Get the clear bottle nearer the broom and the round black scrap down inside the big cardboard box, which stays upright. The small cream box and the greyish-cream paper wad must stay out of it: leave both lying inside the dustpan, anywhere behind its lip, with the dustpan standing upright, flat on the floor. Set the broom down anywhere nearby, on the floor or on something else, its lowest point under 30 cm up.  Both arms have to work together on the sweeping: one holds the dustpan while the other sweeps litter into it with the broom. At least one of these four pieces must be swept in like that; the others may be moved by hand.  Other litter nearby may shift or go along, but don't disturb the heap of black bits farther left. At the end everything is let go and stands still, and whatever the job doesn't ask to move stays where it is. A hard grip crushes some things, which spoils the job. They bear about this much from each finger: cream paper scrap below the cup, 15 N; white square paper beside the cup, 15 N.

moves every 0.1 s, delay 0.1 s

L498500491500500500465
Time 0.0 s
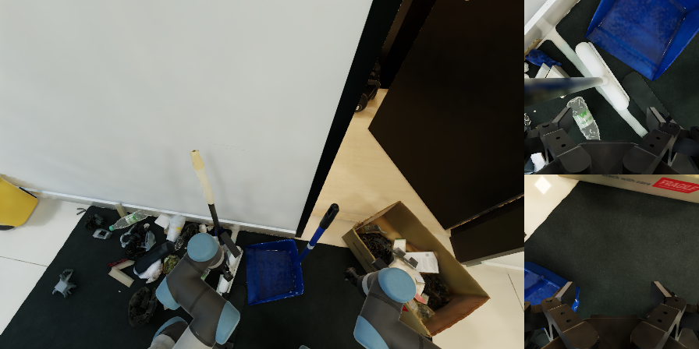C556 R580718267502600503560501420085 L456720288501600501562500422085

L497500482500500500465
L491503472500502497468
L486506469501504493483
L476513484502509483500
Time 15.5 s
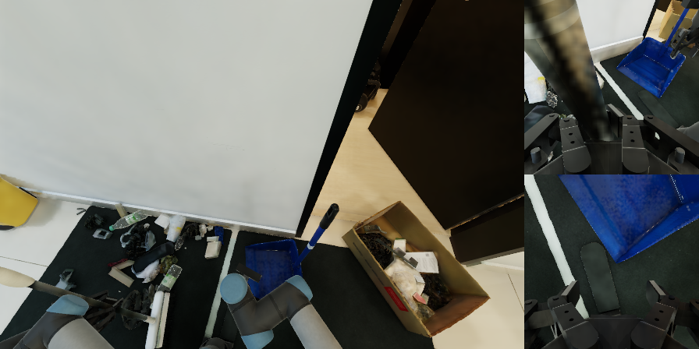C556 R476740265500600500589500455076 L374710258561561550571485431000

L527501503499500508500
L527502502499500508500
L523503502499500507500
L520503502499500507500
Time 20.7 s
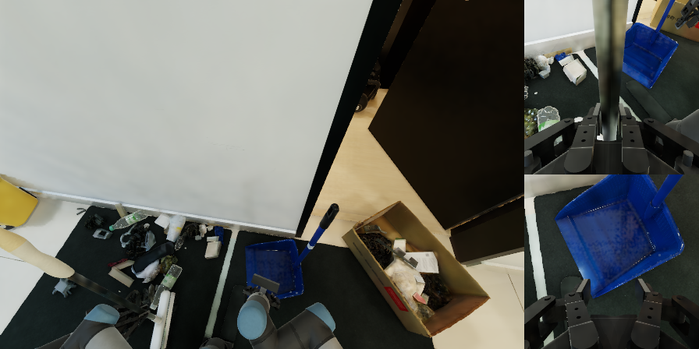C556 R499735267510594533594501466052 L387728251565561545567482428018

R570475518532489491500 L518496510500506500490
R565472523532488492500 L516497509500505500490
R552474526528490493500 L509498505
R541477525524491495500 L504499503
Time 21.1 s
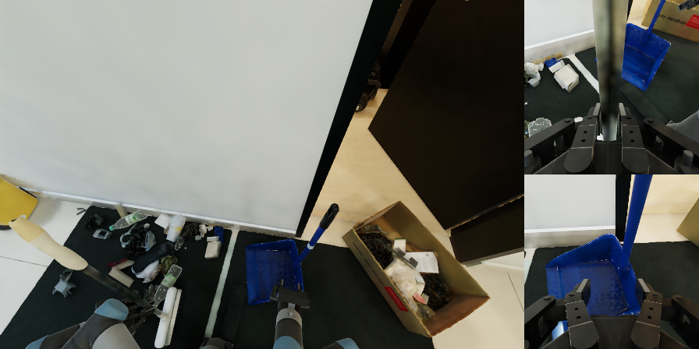C556 R524726274513572568598501481052 L393727254568561540562482424018

R525484519516494497500
R518488512511496498500
R508494505505499499500
R505497502
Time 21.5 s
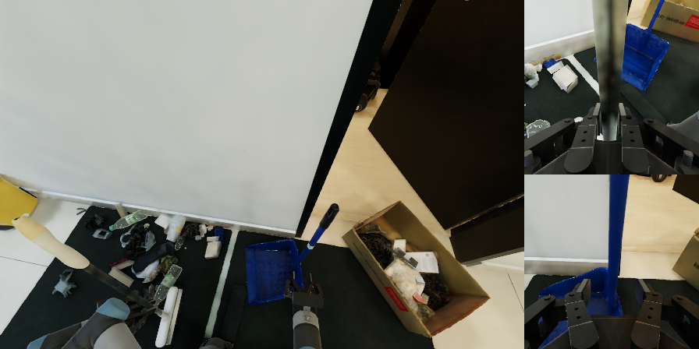C556 R533721280509557582599500488052 L394727255568561540562482423018

hold
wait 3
R501499507 L502499508501501501490
R502499514 L505499515501502501490
R503499524 L510498532500504501490
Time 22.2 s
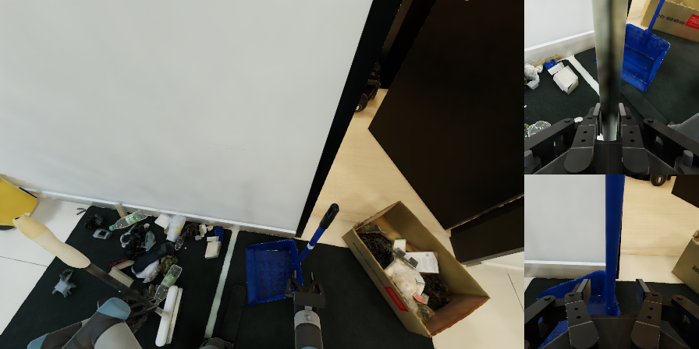C556 R534721282510556582599500488052 L394726256568561540561483423018

R504498530 L513499542499505500490
R504498534 L515499551500506500490
R504498534 L514499551500506500490
R504498529 L512498553500506500490
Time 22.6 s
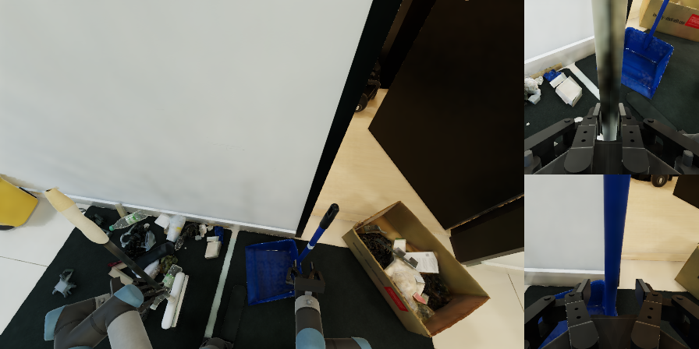C556 R535721292510556582599500488052 L399726272570562536556483419018

R503498524500499500500 L511499553499505500490
R502498514 L509499553500503500490
R501498507 L509500553500502500490
R500498501 L507499552
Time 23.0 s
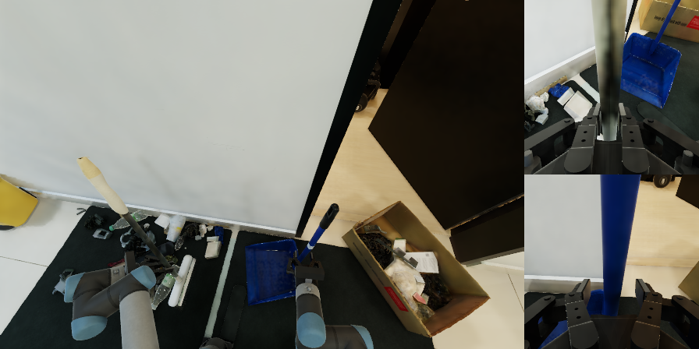C556 R536721299509556582599500489052 L403725291572562532552483416018

R500498501 L506500551
R500498501 L505500544
R500498501 L505501538500501500490
L504500529
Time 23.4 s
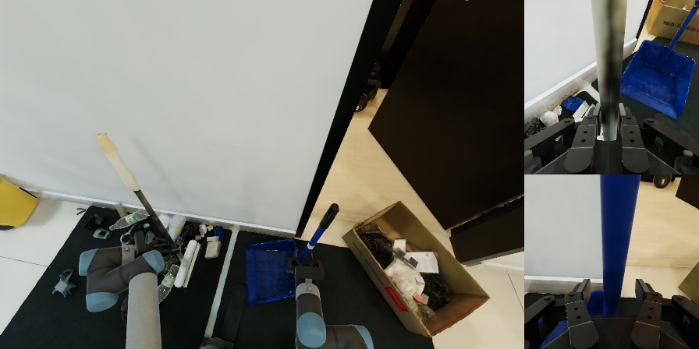C556 R536720300509556582599500489052 L405725308572562531551483416018

L503500524
L501500513
L500501506
hold
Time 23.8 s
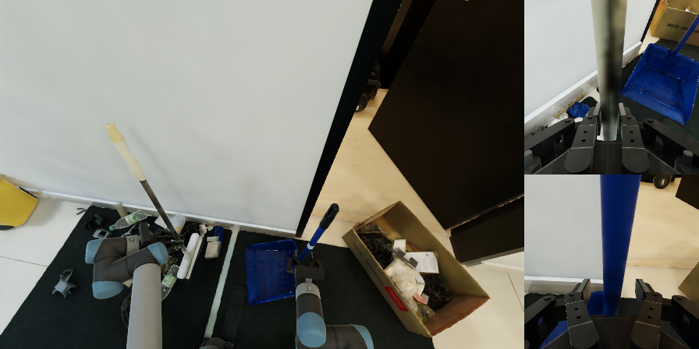C556 R536720300509556582599500489052 L407725315572562530550483415018

hold
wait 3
R500500500500500500460
R500500500500500500460
R500500500500500500460
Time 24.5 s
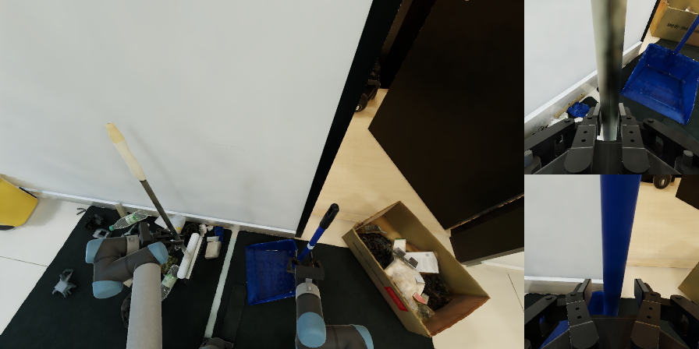C556 R536720300509556582599500489042 L406725315572562530550483415018

R500500500500500500466
R500500500500500500481
R500500500500500500480
R500501500500500500480
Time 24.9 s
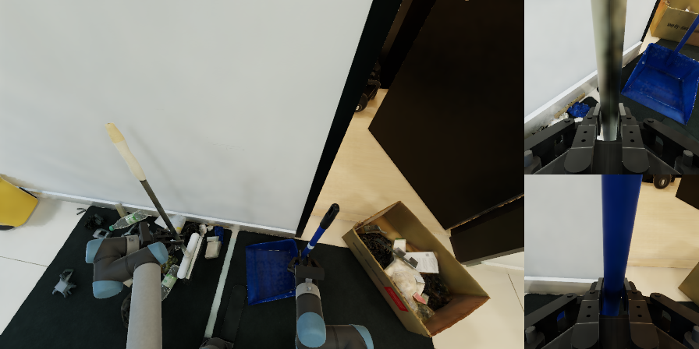C556 R536720300509556583599500489020 L406725315572562530550483415018

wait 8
L505502498500502499490
L510504496500503499490
L517507492500506498490
L520509490500507498490
L524509486500508499490
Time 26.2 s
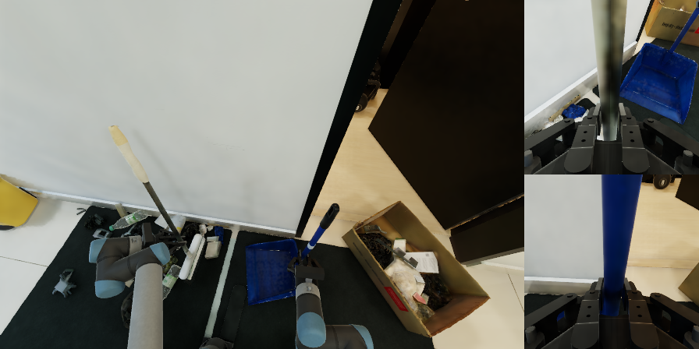C556 R536720300509556583599500489020 L410727314575561527546483413018

L526508484500508500490
L528506480500507500490
L528506479500506500490
L530505477500503500490
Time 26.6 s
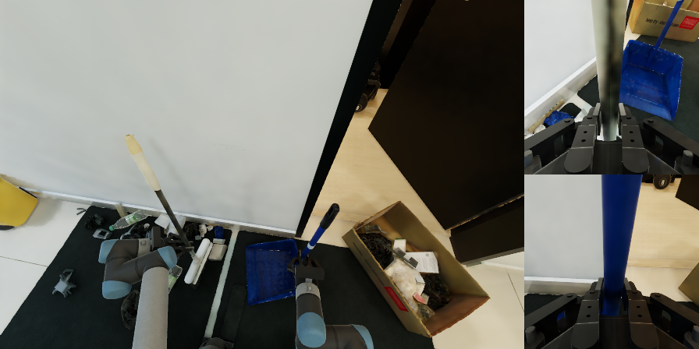C556 R536720300509556583599500489020 L419729308577560521538483409018

L531504477
L532502476499497500490
L533501476499495500490
L532501477500489500490
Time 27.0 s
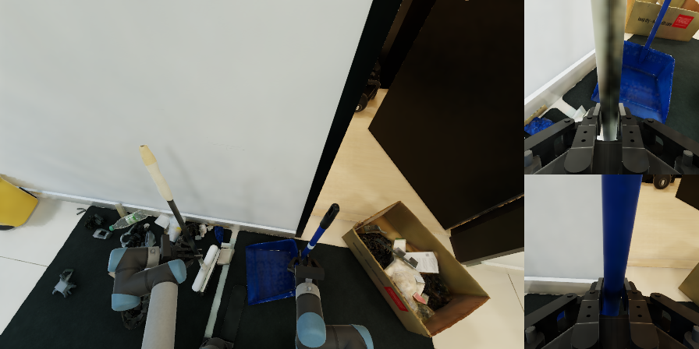C556 R536720300509556583599500489020 L429731301577560521538482409018

L531501478500486500490
L524501483500487500490
L518500487499490500490
L509501494500495500490
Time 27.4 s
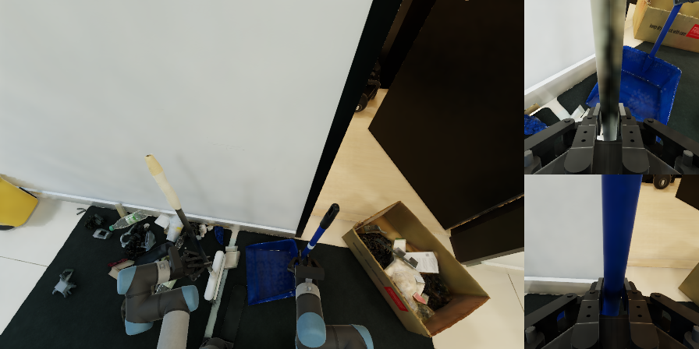C556 R536720300509556583599500489020 L439731294573560532552483416017

L505501496
L501501498
L501501498
L501502498
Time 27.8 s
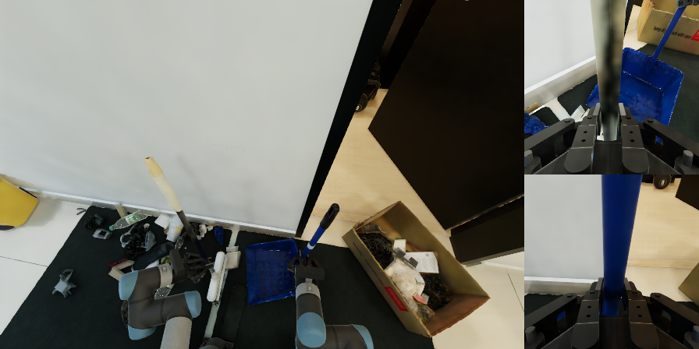C556 R536720300509556583599500489020 L440731293572560535555483418017

L501501499
hold
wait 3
L504500500499504500490
L507499500499508500490
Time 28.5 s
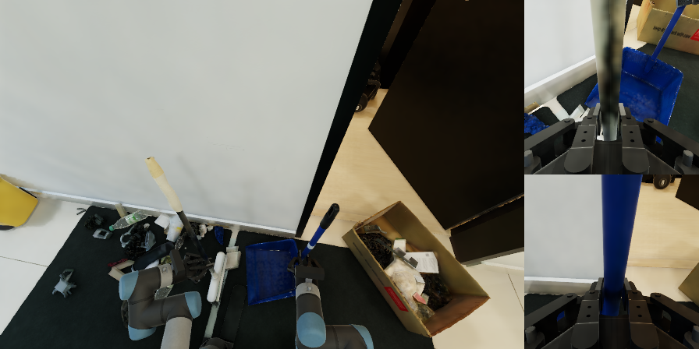C556 R536720300509556583599500489020 L441731293572560534554482418017

L512498501500513500490
L515498502500516500490
L522498503500515500490
L526498503500512500490
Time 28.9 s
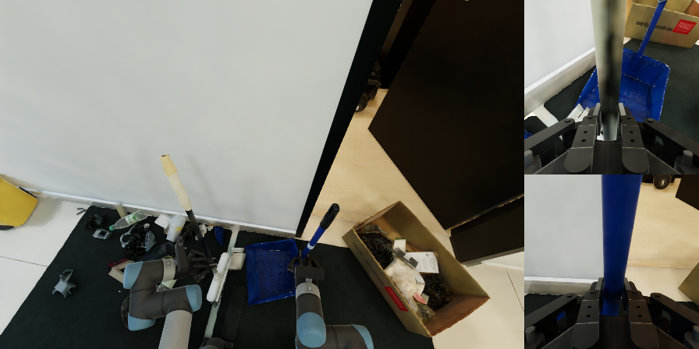C556 R536720300509556583599500489020 L445731293576561522540482410017

L532499502500506500490
L535499502
L538499502500497500490
L537499501500494500490
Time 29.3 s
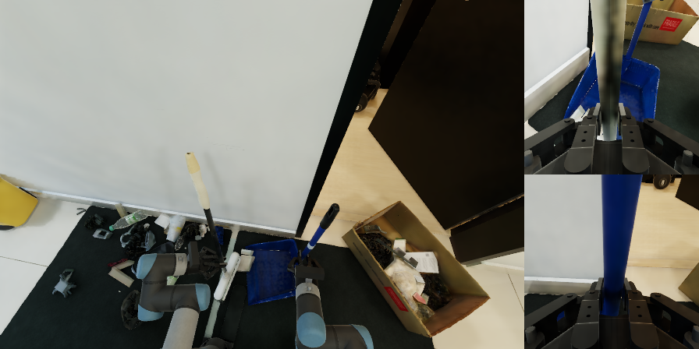C556 R536720300509556583599500489020 L457730294578561516533482408017

L536500500500490500490
L536500500500487500490
L535500501500484500490
L535500502500484500490
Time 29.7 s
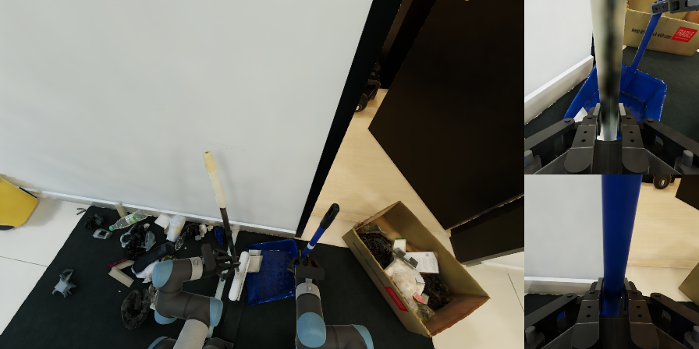C556 R536720300509556583599500489020 L470730294575561527546482413017

L534500503500483500490
L534500503500483500490
L527500502500486500490
L520500502500490500490
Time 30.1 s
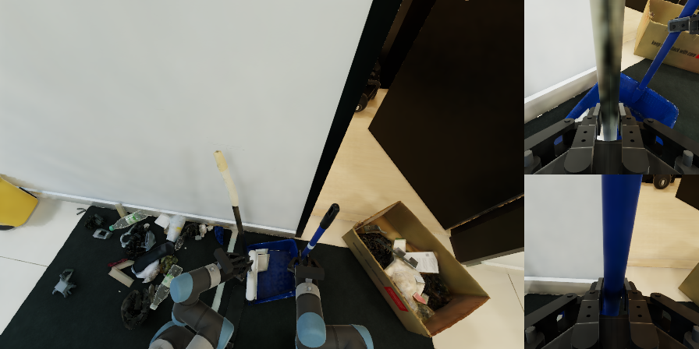C556 R536720300509556583599500489020 L483730295567561542563482424017

L509500501500495500490
L504500500
hold
hold
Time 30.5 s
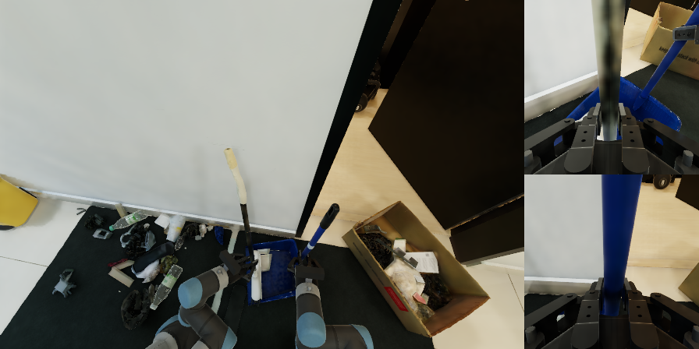C556 R536720300509556583599500489020 L486730296564561546568482429018

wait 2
L492498500
L485496499
L470491498
L461488498
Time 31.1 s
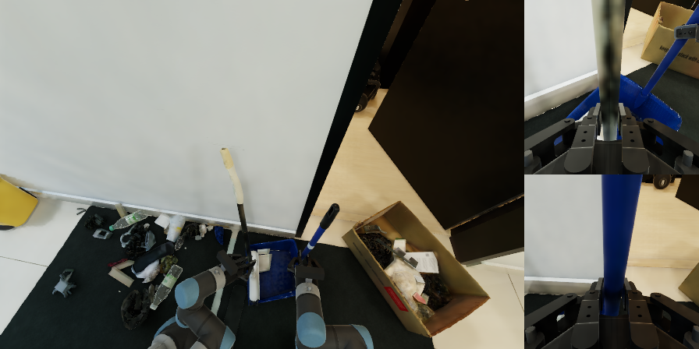C556 R536720300509556583599500489020 L483729295564561546568482429018

L454488504501503499490
L455490511502506498490
L456496521503511497490
L458499527503513497490
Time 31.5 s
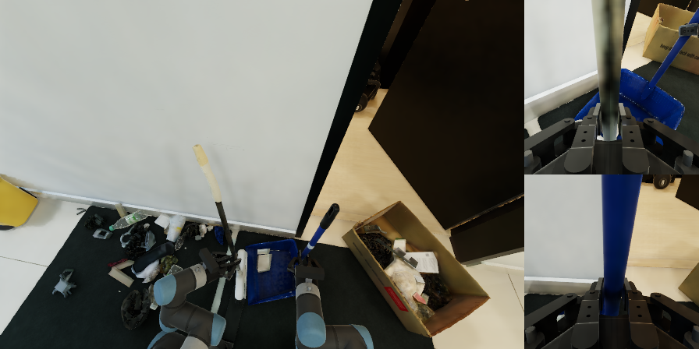C556 R536720300509556583599500489020 L467726297568560543564482425017

L467505525503511498490
L475507519503508498490
L486512510502504499490
L491514507
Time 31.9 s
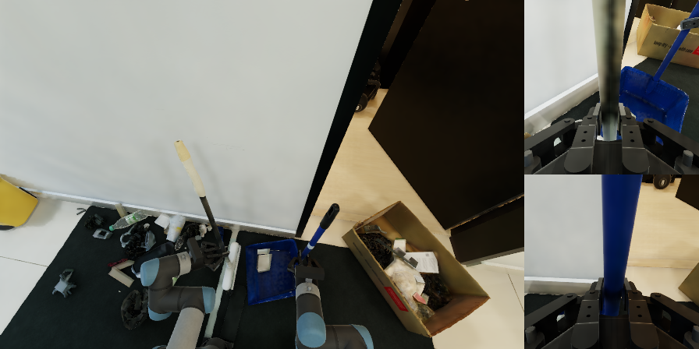C556 R536720300509556583599500489020 L456728304574556536553483417017

L496515503
L497515502
L498509501
L499504500
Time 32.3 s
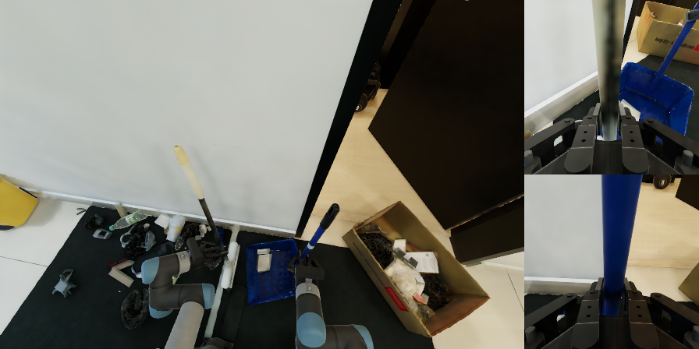C556 R536720300509556583599500489020 L454733305575556536552484416017

hold
hold
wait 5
R500500499499500500540 L499501500500500500537
R500500499499500500540 L499500500500500500537
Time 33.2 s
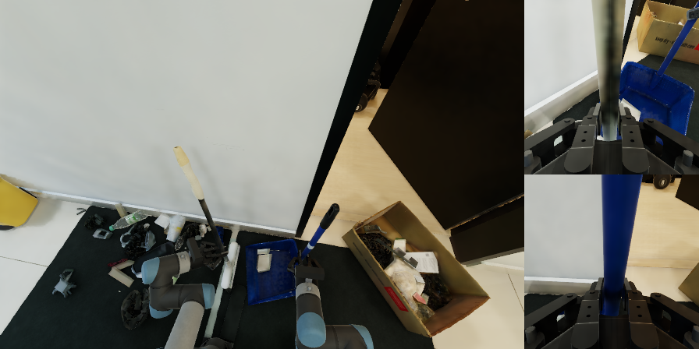C556 R536720300509556583599500489020 L454733305575556536552484416017

R500500499500500500540 L499500500500500500537
R500499500501500500540 L499500500499500500526
R500499498500500500533 L497500499500500500513
R500499497500500500520 L496499499
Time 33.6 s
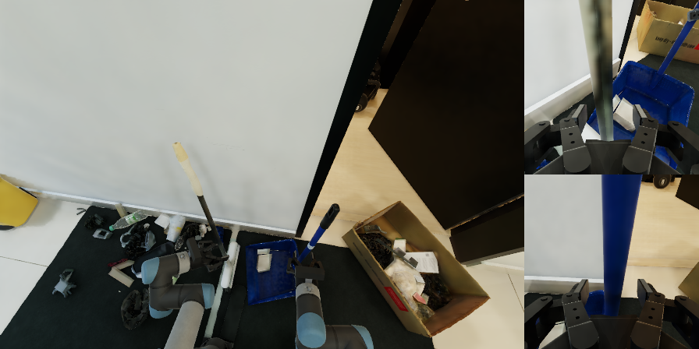C556 R536721299509556582599500489063 L454734305575556536552483417054

R499498486500500500507 L485498493
R497497477 L476497488
R495492460 L459492480
R493488452 L451487477
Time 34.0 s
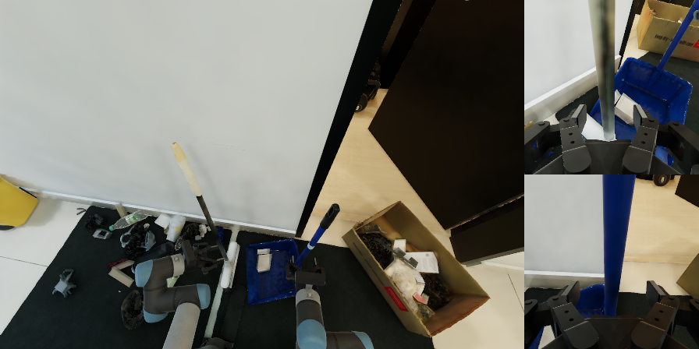C556 R535720294509557582599500489076 L448734302575556535552483417054

R480493452495501501500 L440484470500498504500
R467501459489502502500 L437485466500496507500
R447514470481503503500 L433487460500493510500
R437520476477504504500 L431489459500492511500
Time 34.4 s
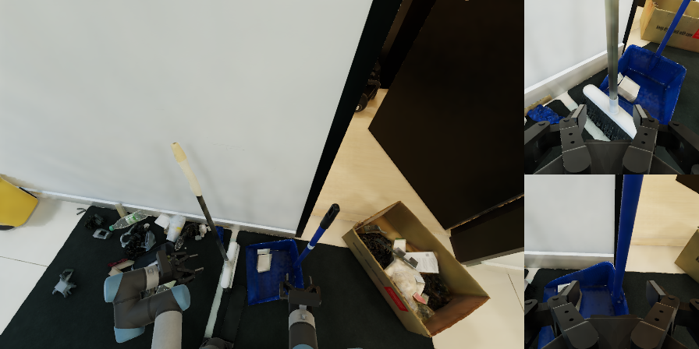C556 R527720277509565576599500488076 L426729291570560537556485419054

R427524481474504504500 L429490457499492512500
R427523482474504504500 L429490458499492512500
R426522484476504505500 L429491460499492511500
R425520486477505505500 L428493462499492510500
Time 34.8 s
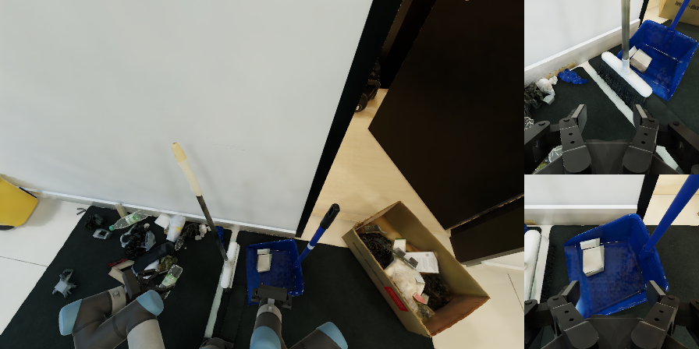C556 R501730269509586550599499483076 L400726275557570543566492425054

R424516490480505505500 L426495464498493508500
R423514492482505504500 L425497465498494507500
R422511496484505504500 L424499468498494505500
R421510498486505504500 L424500470498494504500
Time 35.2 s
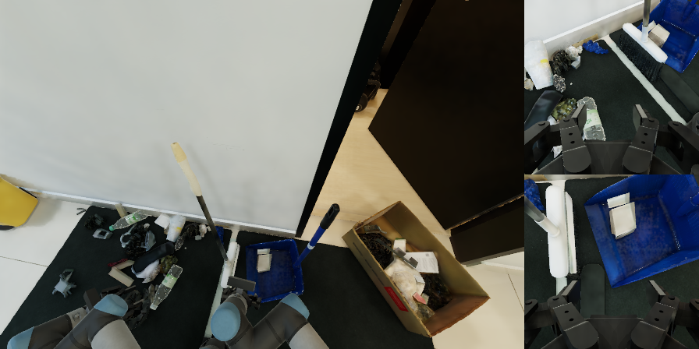C556 R474736265507596526597499477076 L373724262546576546573498431054

R420510503488505504500 L422501472498494503500
R421512505490505504500 L421503473498494503500
R422515509492505503500 L421504474498494502500
R423517510493504503500 L422504474498494502500
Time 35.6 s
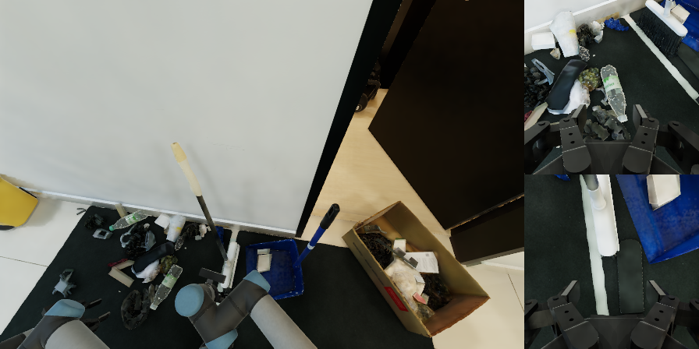C556 R445741266504599510596499471076 L345725251539579547578499437054

R424521513495504502500 L422504474498494501500
R425522515496503502500 L422505475498494501500
R425524517498503501500 L421505475498494501500
R425525518498503501500 L421505475498495502500
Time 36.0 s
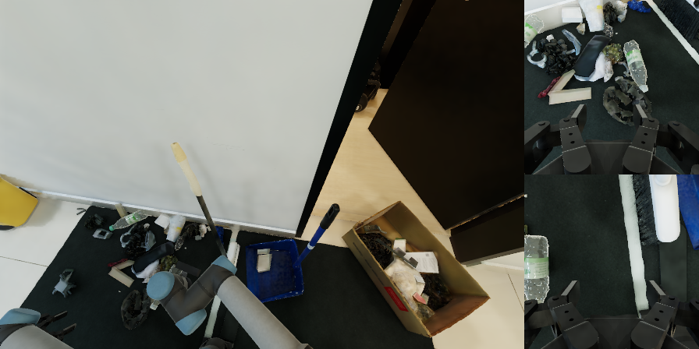C556 R418749271502600503594499466076 L316726242534581548582499443054

R425526518498504501500 L426505476498495501500
R426526518498504501500 L431505477498495501500
R431524516498503501500 L451504483498496501500
R436523515498502501500 L466503488
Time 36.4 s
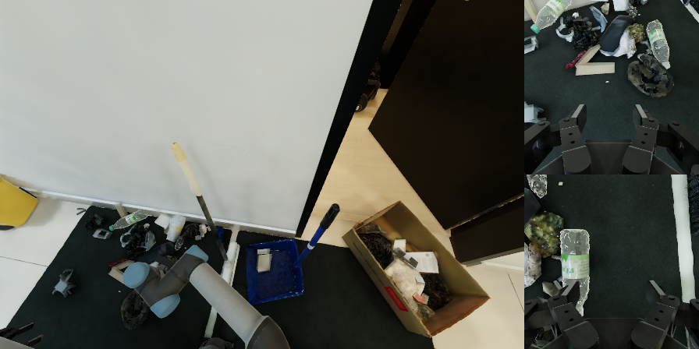C556 R391759277501600501593499462076 L290728234529583548586500449054

R454516510 L486501495
R468510507499502501500 L493501498
R486504503
R493502502
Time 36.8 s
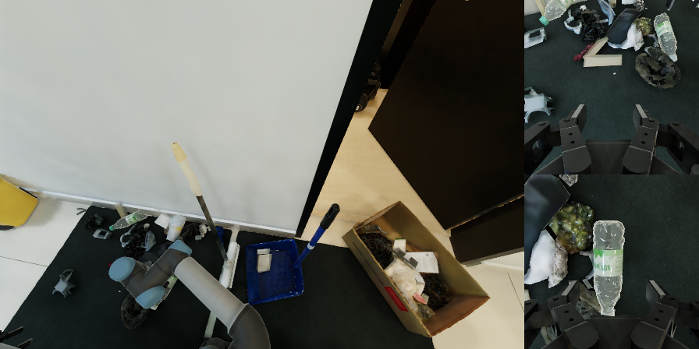C556 R375764281501600499592499460076 L284728232528583548586500450054

hold
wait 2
R498507500
R498515499
R498533498501500500500
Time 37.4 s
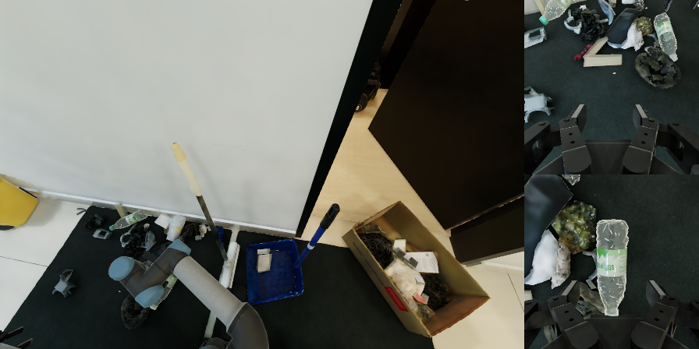C556 R374766281500600499592499460076 L284728232528583548586500450054

R498545498501501500500
R499549498
R499544499
R500537499
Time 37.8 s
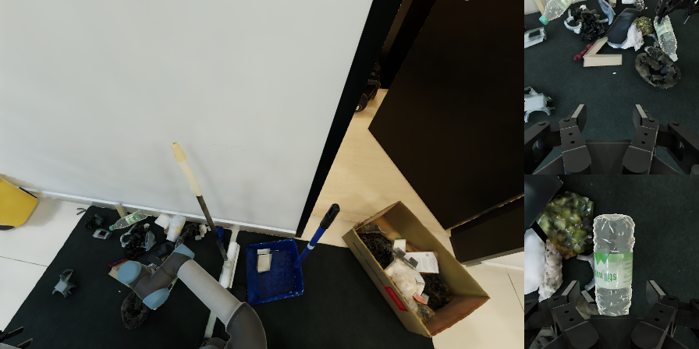C556 R374780280500600500591500459076 L284728232528583548586500450054

R500534500
R500528499
R500524499
R500514500
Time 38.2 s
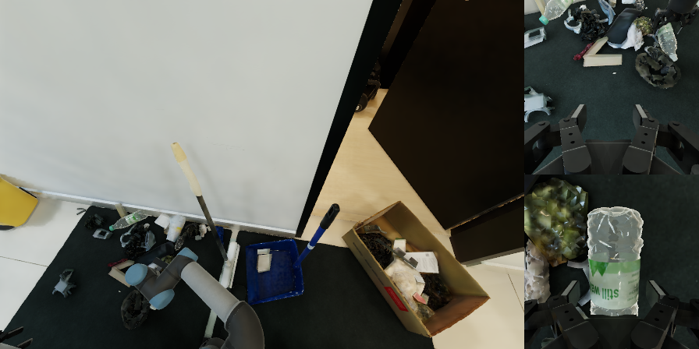C556 R373792280500600500591500459076 L284728232528583548587500450054

R501507500
R501502500
hold
hold
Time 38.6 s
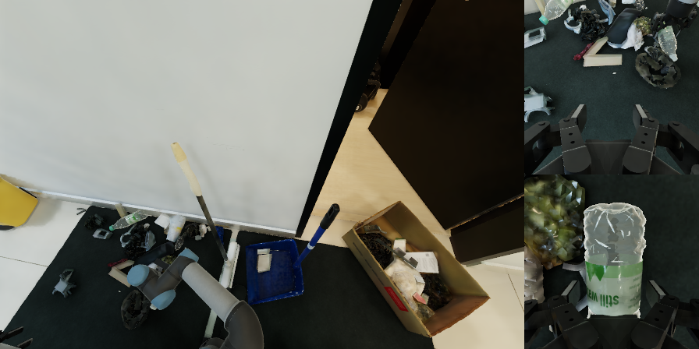C556 R374794280500600500591499459076 L284728232528583548587500450054

hold
R500500500501500501460
R500500500501500501460
R500499500500500500460
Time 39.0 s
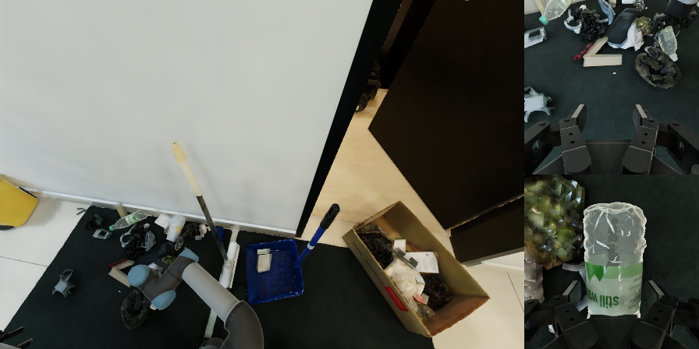C556 R374795280500600500591500459066 L284728232528583548587500450054

R500497501500500500460
R500498500500500500460
R500500500500500501460
R499499501500500500460
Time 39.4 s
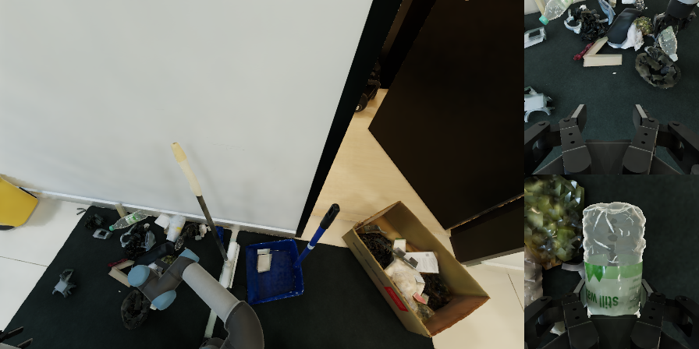C556 R374795280500600500591500459057 L284728232528583548587500450054

hold
hold
hold
hold
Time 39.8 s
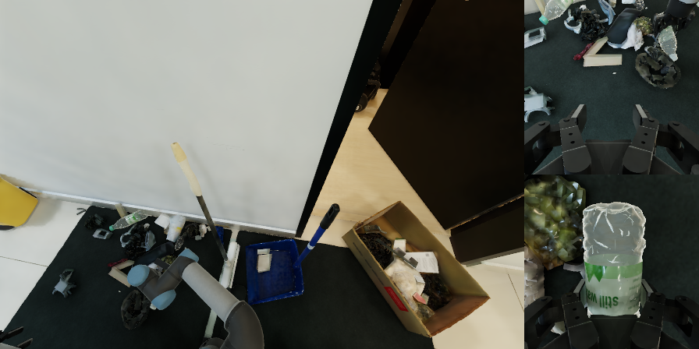C556 R373794280500600500591500459057 L284728232528583548587500450054

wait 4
R500488500
R500476500
R502448499
R503428499
R520424497500501501490
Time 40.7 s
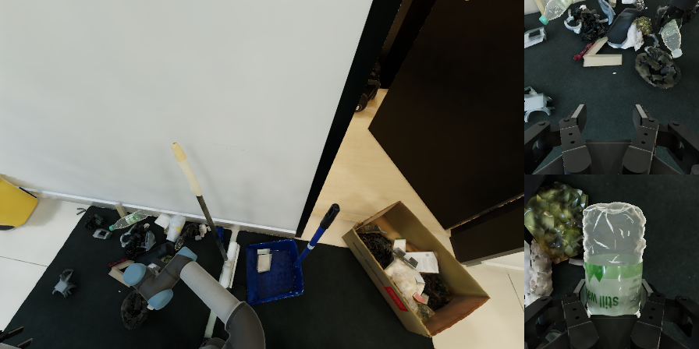C556 R374784280501600500591499459057 L284728232528583548587500450054

R536433494500502501490
R564453489500504500490
R577465487500505500490
R590476485500505500490
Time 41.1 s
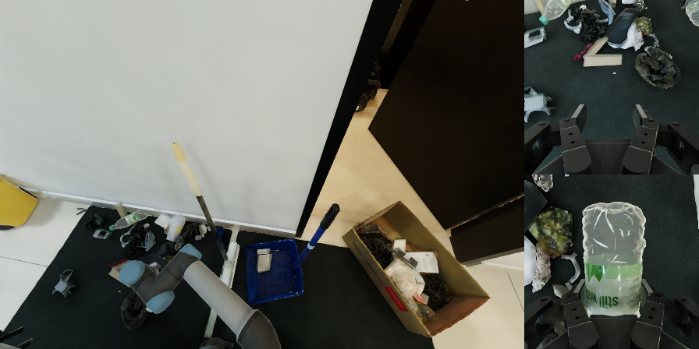C556 R390763277501600499590499456057 L284728232528583548587500450054

R591477485501505501490
R593478484501505501490
R594478484501505501490
R594478484500505500490
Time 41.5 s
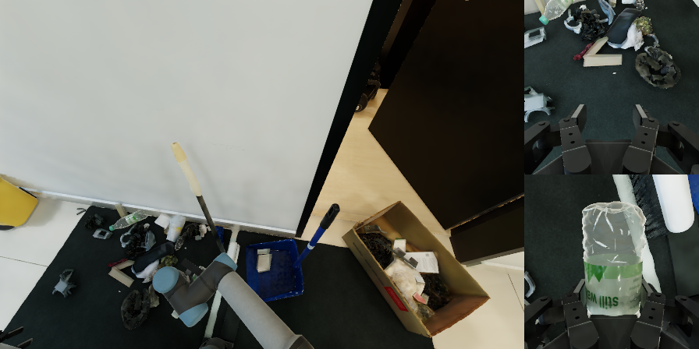C556 R423755271500600499587499451057 L284728232528583548587500450054

R593480484500505500490
R593480484501506500490
R593481484501506501490
R594481485501507500490
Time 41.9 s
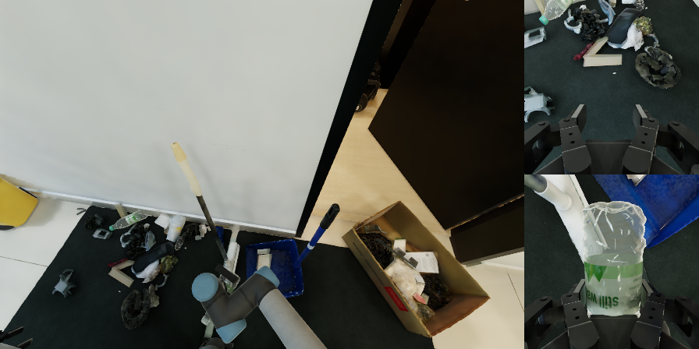C556 R457748265500600499583499445057 L284728232528583548587500450054

R594481486500507500490
R594481486500507500490
R594482486500507500490
R594483486500508500490
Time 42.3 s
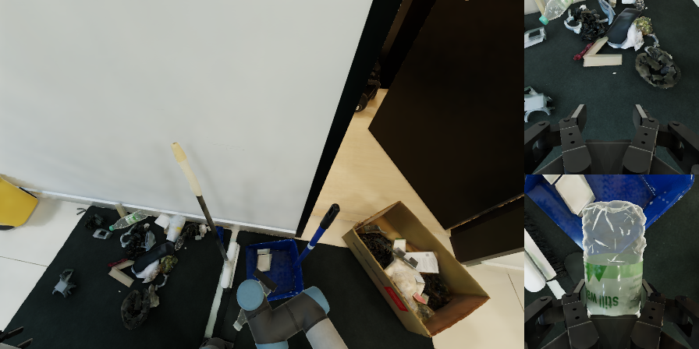C556 R492742260500600500578500438057 L284728232528583548587500450054

R594483487500509500490
R593484491501510501490
R592485496501509501490
R590488505501509501490
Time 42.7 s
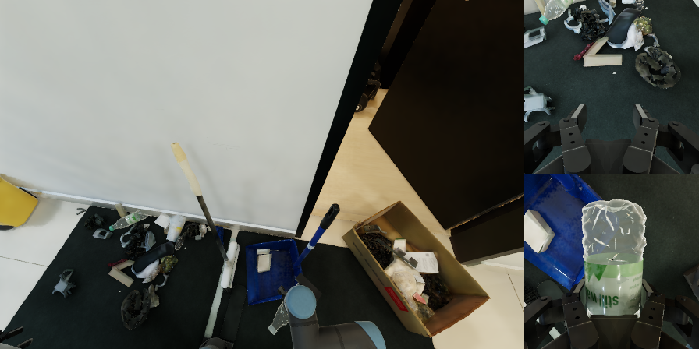C556 R526735256500600500571500429057 L284728232528583548587500450054

R588490511501508501490
R585493521502507501490
R584494528502506501490
R581497540503506502490
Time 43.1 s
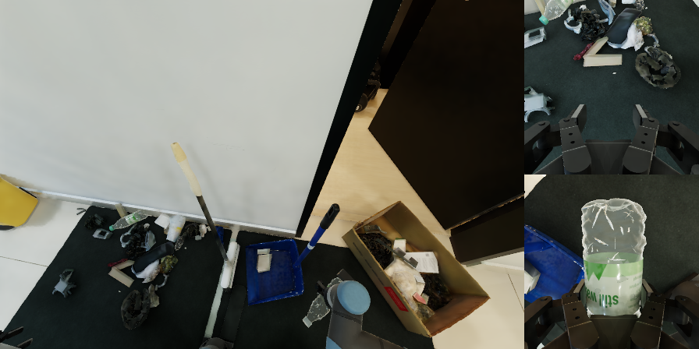C556 R558732262498600502563503423056 L284728232528583548587500450054

R579498547504506502490
R578500554504506503490
R578500557504505502490
R578501558504505503490
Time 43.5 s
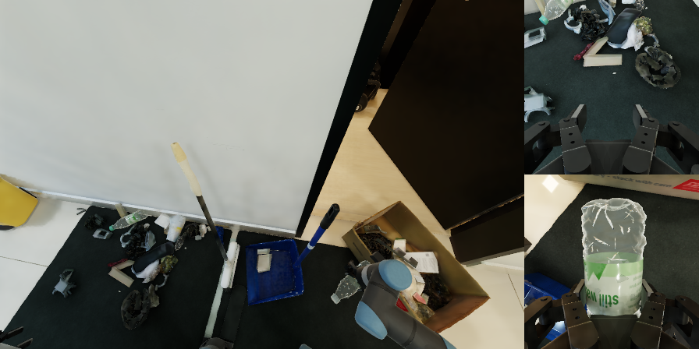C556 R587731279496600506557508418056 L284728232528583548587500450054

R578501558505505502490
R578501558505505503490
R578501558504505502490
R578501558504505503490
